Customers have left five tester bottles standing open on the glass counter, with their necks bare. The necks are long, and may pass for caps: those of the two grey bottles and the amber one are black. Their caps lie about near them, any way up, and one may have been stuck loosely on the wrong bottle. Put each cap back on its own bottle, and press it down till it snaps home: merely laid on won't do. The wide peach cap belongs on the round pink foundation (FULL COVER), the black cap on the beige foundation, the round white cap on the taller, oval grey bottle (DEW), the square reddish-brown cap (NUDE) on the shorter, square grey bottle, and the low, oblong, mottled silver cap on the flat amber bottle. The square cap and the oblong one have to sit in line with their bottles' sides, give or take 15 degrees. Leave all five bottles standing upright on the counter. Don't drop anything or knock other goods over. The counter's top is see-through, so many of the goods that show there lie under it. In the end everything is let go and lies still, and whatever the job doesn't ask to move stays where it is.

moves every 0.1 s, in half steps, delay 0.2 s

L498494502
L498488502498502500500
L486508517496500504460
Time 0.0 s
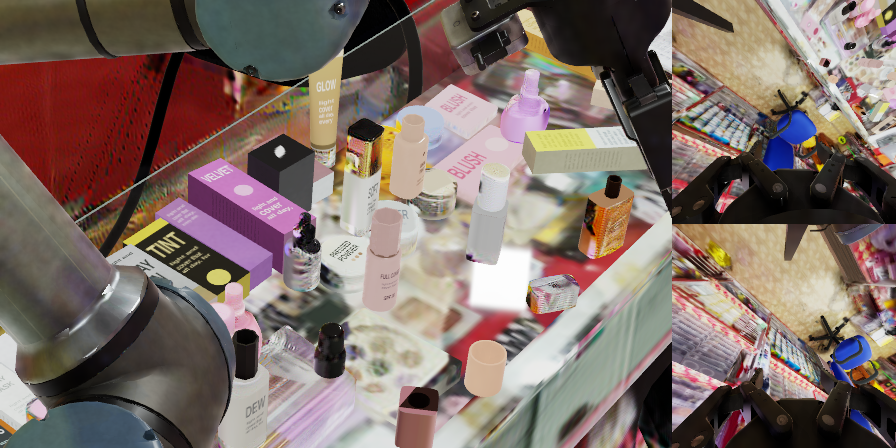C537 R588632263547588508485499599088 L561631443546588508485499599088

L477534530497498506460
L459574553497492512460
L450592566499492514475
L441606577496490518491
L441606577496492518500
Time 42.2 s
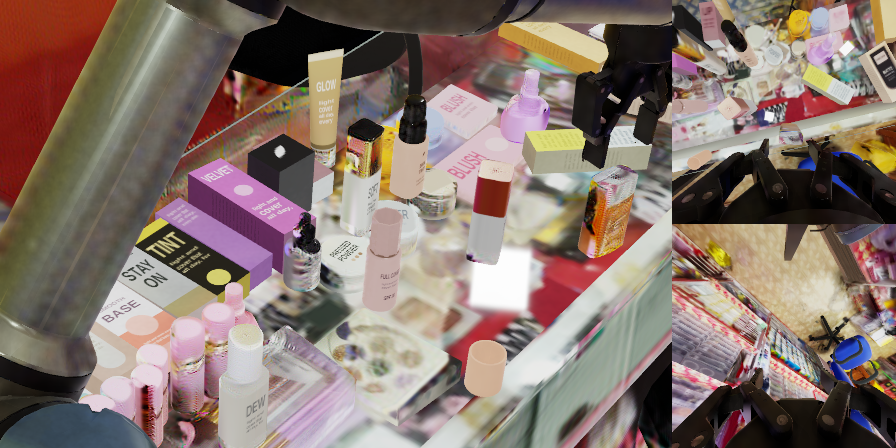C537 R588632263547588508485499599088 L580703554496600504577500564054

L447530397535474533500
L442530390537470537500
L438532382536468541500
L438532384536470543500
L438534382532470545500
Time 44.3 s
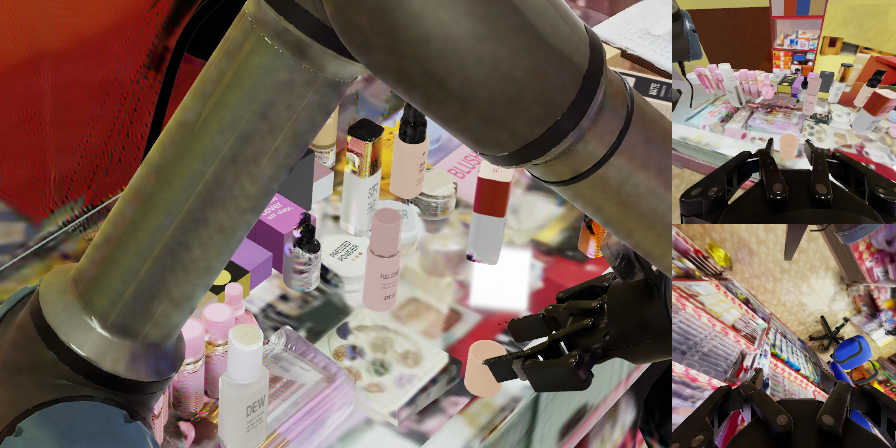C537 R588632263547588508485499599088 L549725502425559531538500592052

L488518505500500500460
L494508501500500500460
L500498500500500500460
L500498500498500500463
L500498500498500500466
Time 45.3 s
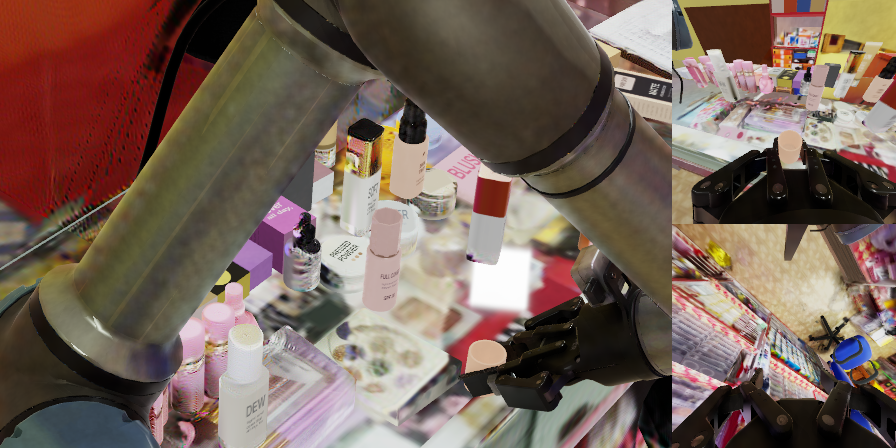C537 R588632263547588508485499599088 L546730503425559530538500593034

L498468500
L498462500495500488490
L500470500490500475490
L496486498479500446490
L494496497470500429490
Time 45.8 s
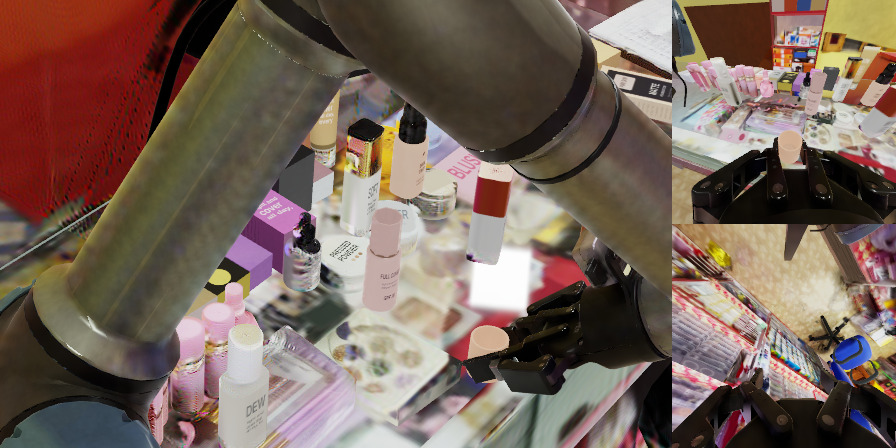C537 R588632263547588508485499599088 L546725503429565529538500593034

L492500497464500412490
L494500497464500410490
L494498497464500408490
L494498497464500408490
L494498495462500410490
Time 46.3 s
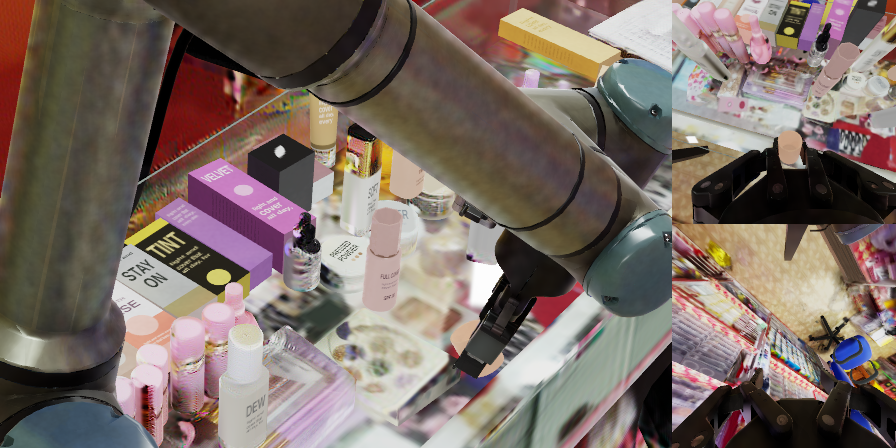C537 R588632263547588508485499599088 L544725502485599506538500593034

L494496495462500410490
L494496497469500423490
L494498499474500437490
L496516500485500465490
L498532500491500483490
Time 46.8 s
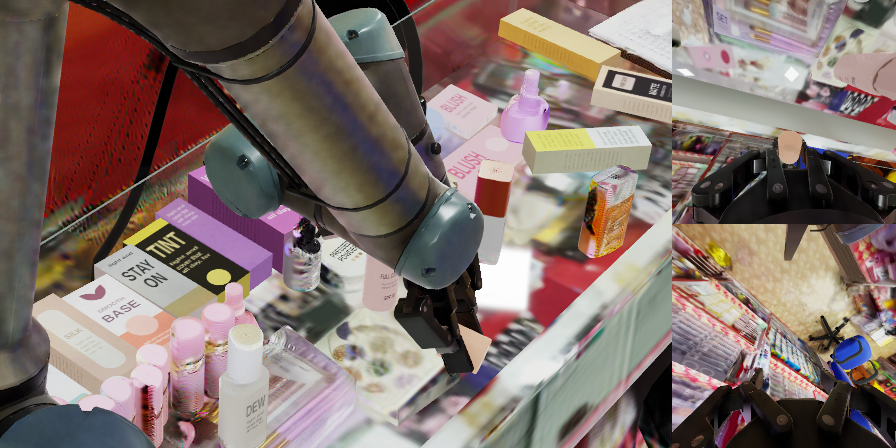C537 R588632263547588508485499599088 L543724502548586481538500592034

L500538498
L500534500
L500520500
L500510500
hold
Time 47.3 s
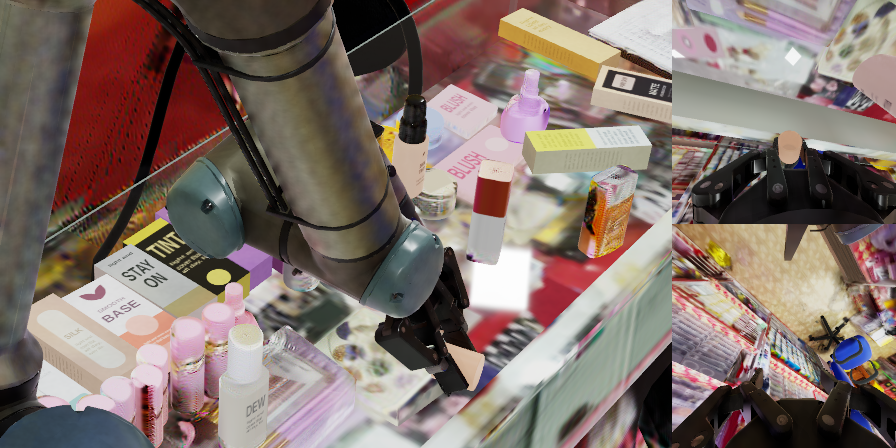C537 R588632263547588508485499599088 L543731502554581478538500592034

hold
L500500500500500500515
L500498500500500500515
L498498500505500511515
L498498500508500523511
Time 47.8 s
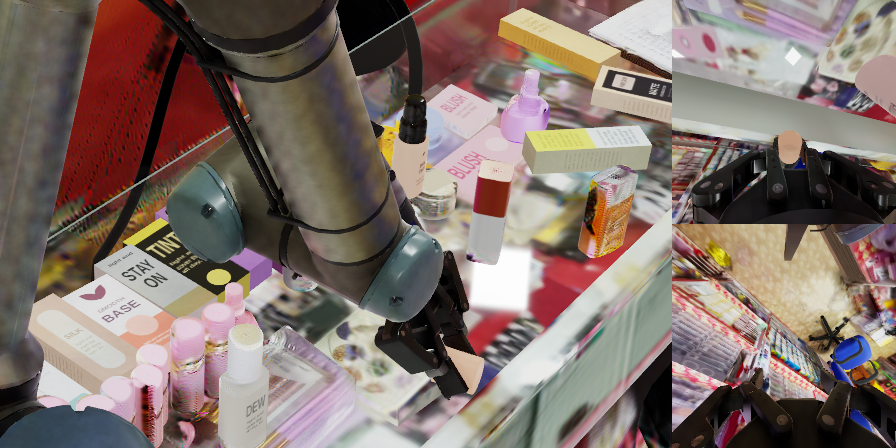C537 R588632263547588508485499599088 L543731502554581478538500592038

L498496502520500550500
L496496504528500569500
L495492506537500584500
L495492506538500586500
L497492506538500588500
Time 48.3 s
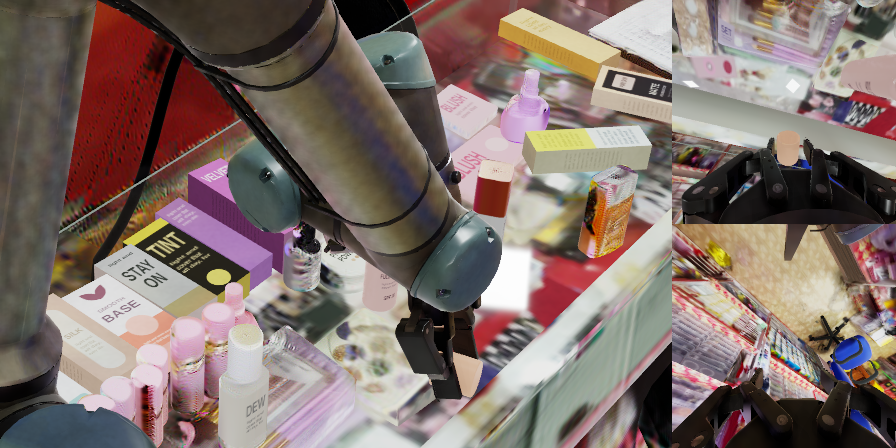C537 R588632263547588508485499599088 L541731502516598492538501593049

L495494506538502590500
L496496504536500588500
L498496504535500583500
L500498502527500561500
L500500502518502542500
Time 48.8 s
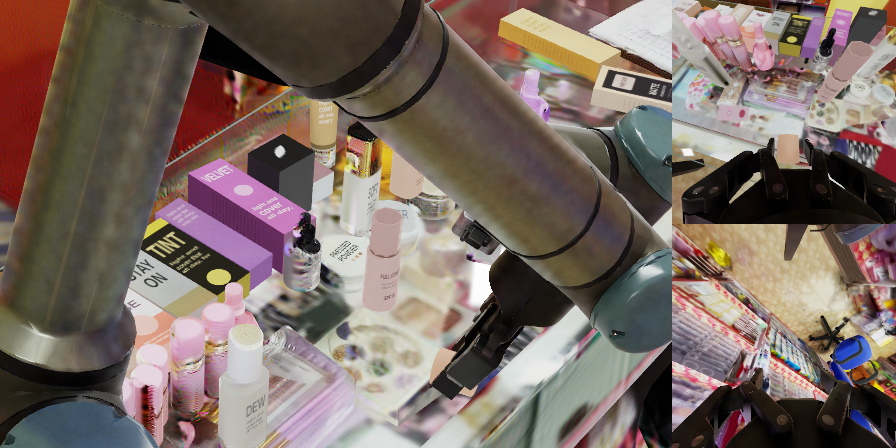C537 R588632263547588508485499599088 L540730502449583520537501593049

L500500500508500519500
L502498500503500508500
hold
hold
hold
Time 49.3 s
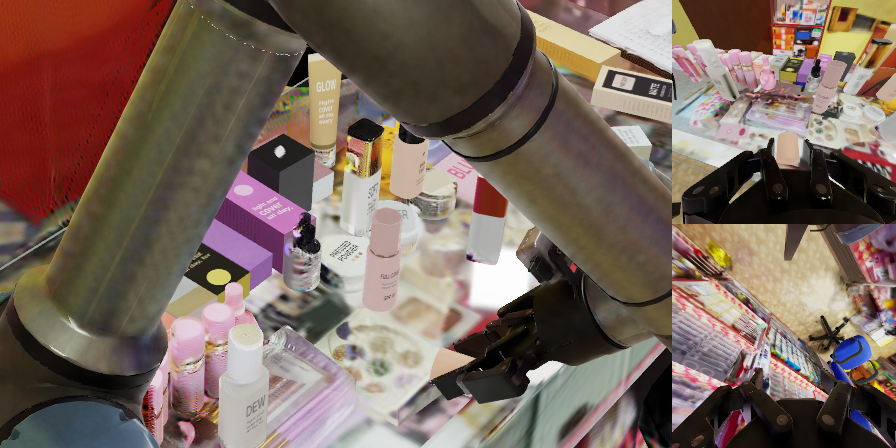C537 R588632263547588508485499599088 L540730503434570527538500593049

L500504498
L498508496
L498506496500500500460
L498502498500500500460
L500500500500500500460
L500500500500500500466
L500500500500500500466
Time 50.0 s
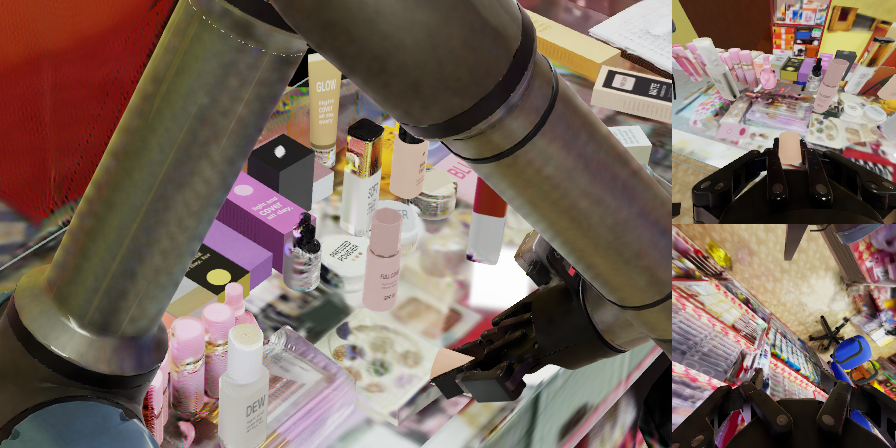C537 R588632263547588508485499599088 L539730502434570527538500593034

L500500500500500500466
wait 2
L500484500
L500470500
L499452506497498490490
L497448512494496481490
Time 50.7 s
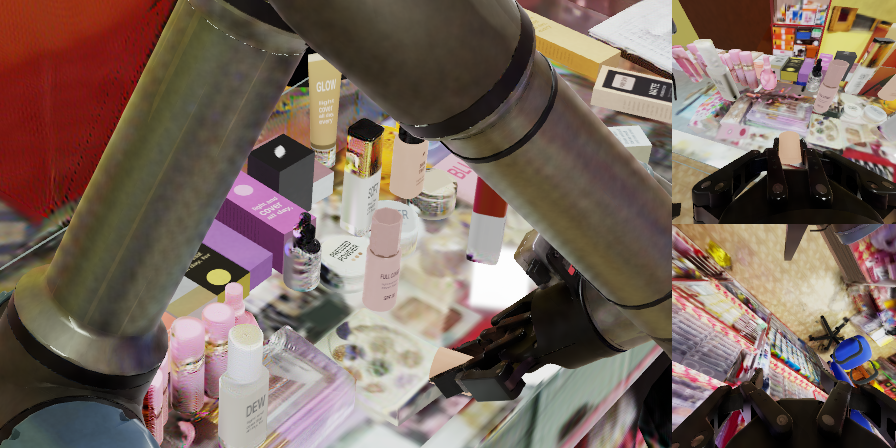C537 R588632263547588508485499599088 L539728502434570527538501593034

L488442527486492459490
L481440536479490444490
L474430548475488425490
L473424550473488421490
L471420554476486415490
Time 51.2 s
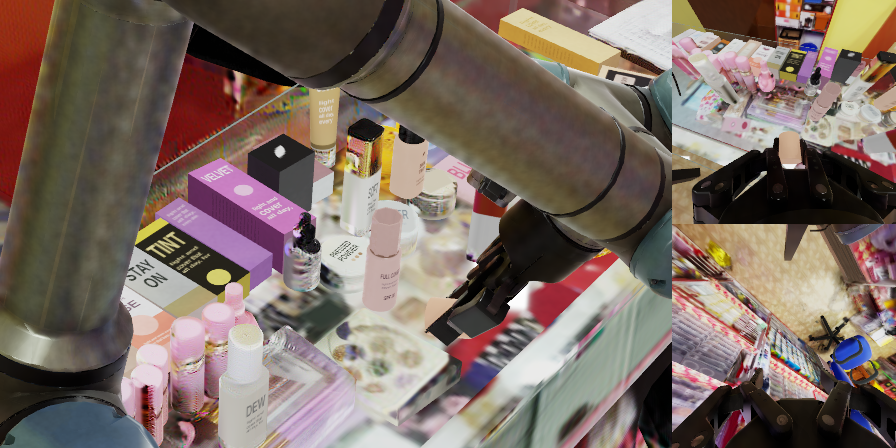C537 R588632263547588508485499599088 L537715508460591513532500595034

L473418554476486415490
L471416556478484414490
L473416556480486414490
L473418554486486416490
L475420552487486421490
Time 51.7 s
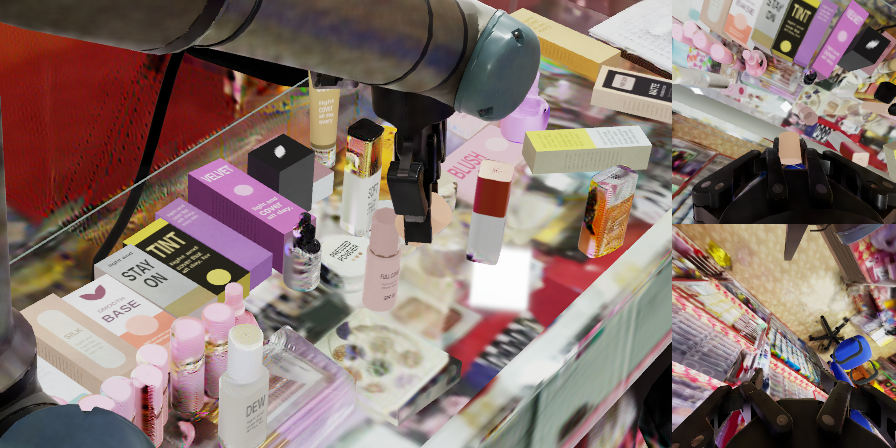C537 R588632263547588508485499599088 L530697521527596493521501598034

L478444540490490439490
L483466533492492453490
L492510519496496474490
L495542512497496484490
L498558502
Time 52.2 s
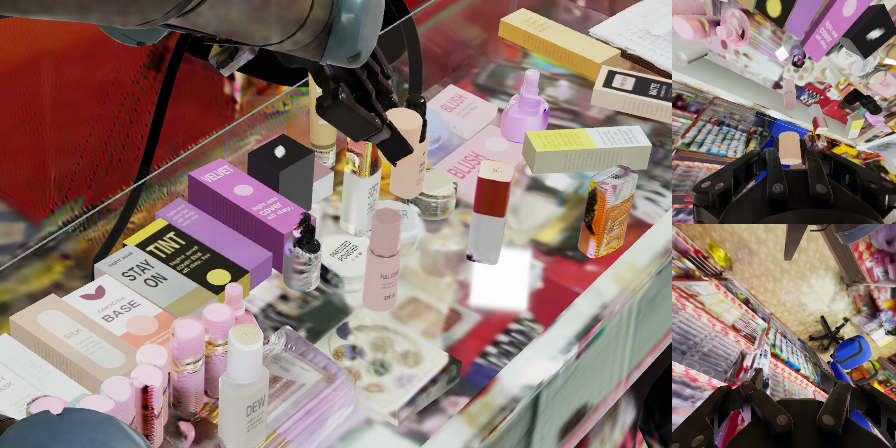C537 R588632263547588508485499599088 L526685530568572491513500599034

L498550500
L500526500
L500512500
hold
hold
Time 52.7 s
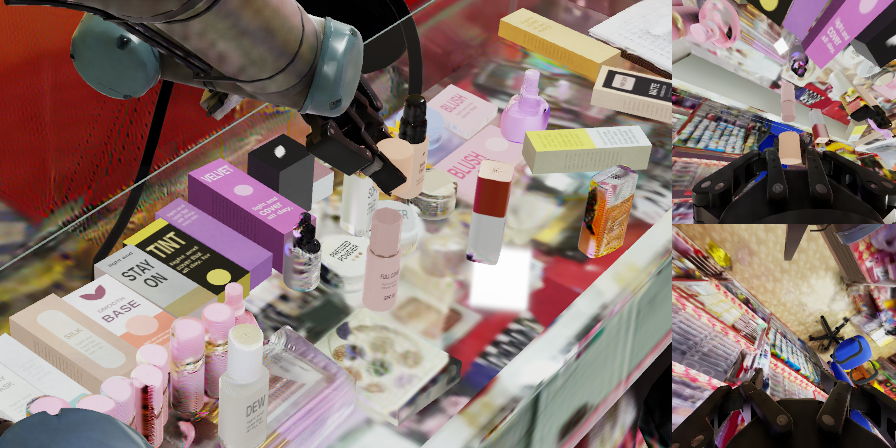C537 R588632263547588508485499599088 L526694530570571491513500599034

L500518500
L500534500
L500546500
L500544500
L500542500
L498540500
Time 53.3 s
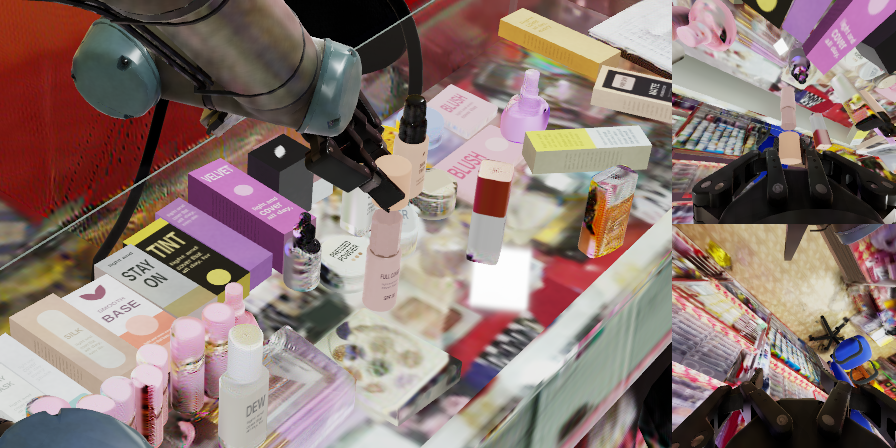C537 R588632263547588508485499599088 L526701530570571491513500599034

L498546500
L498552500
L500542498
L500528498
L500516500
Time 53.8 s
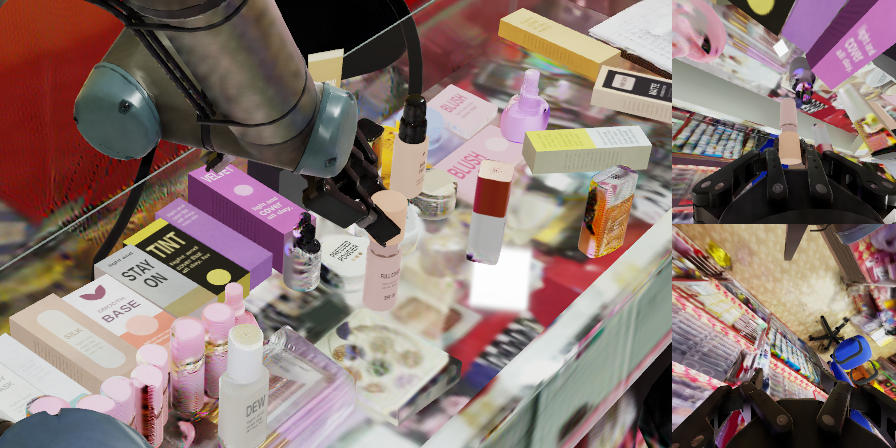C537 R588632263547588508485499599088 L526711530570571491513500599034

L500514500
L498512498
L500508498
L498506498
L498506498
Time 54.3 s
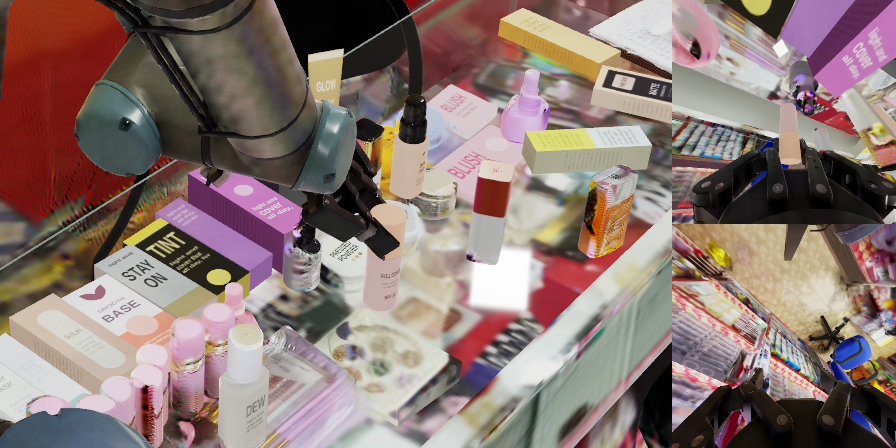C537 R588632263547588508485499599088 L526713530570571491513500599034

L498506498
L498506498
L498506498
L498506498
L498506498
L498506498
L498508498
L498508498
L498508498
L496508498
L496508498
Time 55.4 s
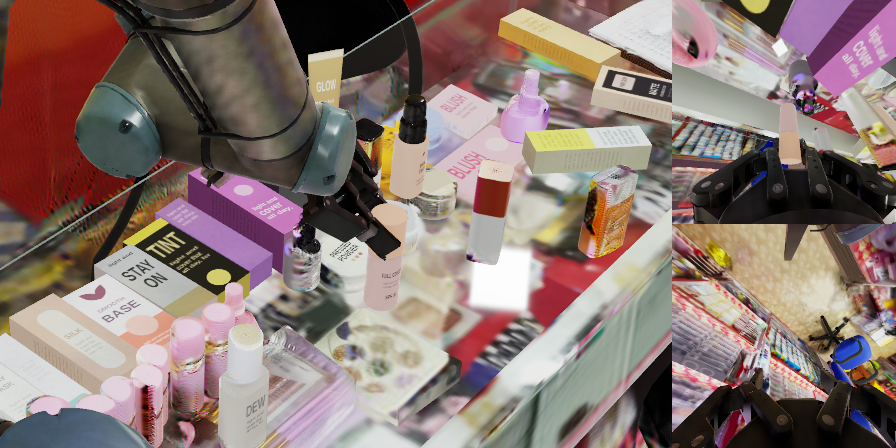C537 R588632263547588508485499599088 L526713530571570491513500599034

L496508498
L498508498
L498508498
L498508498
L496508498
L496504498498500502519
L496500498498500502519
L496488498500500502519
L500474500502500500514
L500440500
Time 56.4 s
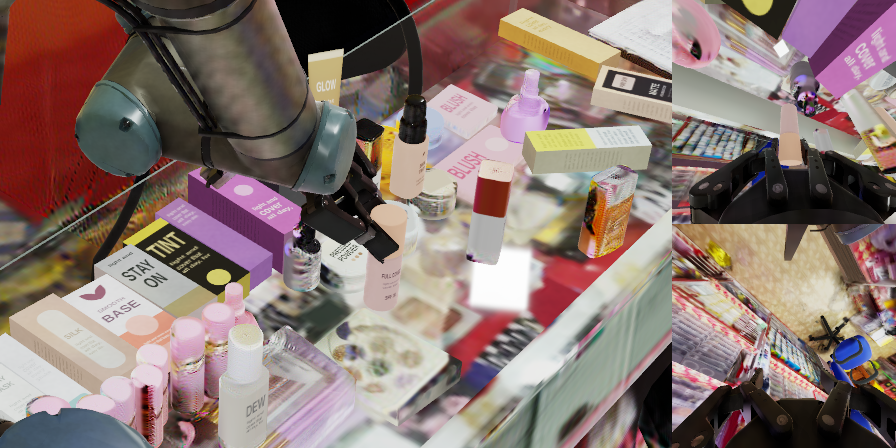C537 R588632263547588508485499599088 L526713530570571491513501599051

L500416502
L500396502
L500398502
L500424500
L500448500
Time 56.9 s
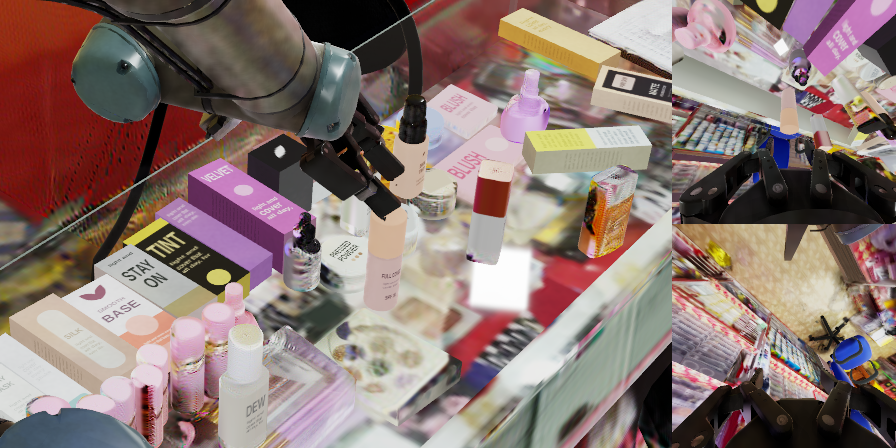C537 R588632263547588508485499599088 L526695530570571491513500599052

L500478500
L500488502
hold
hold
hold
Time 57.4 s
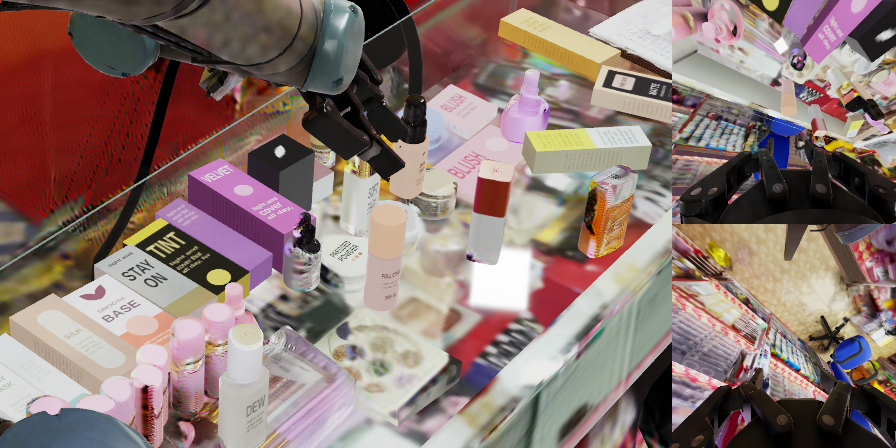C537 R588632263547588508485499599088 L526689530570571491513500599052

hold
hold
hold
hold
hold
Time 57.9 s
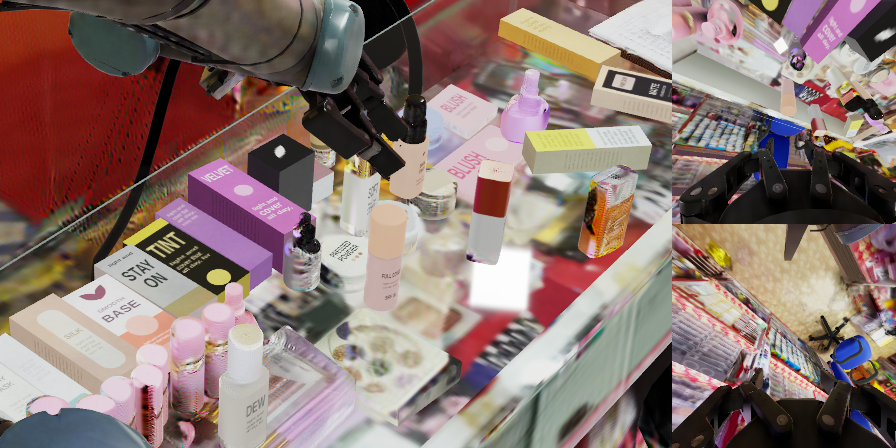C537 R588632263547588508485499599088 L526689530570571491513500599052

hold
hold
hold
hold
hold
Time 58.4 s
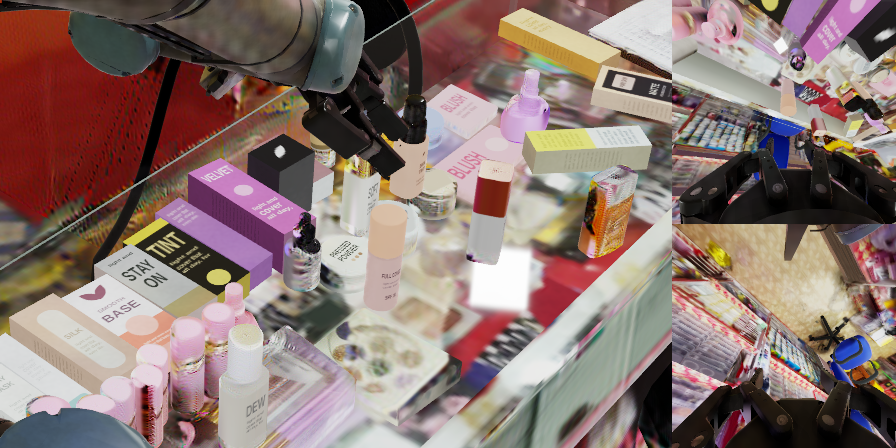C537 R588632263547588508485499599088 L526689530570571491513500599052

done
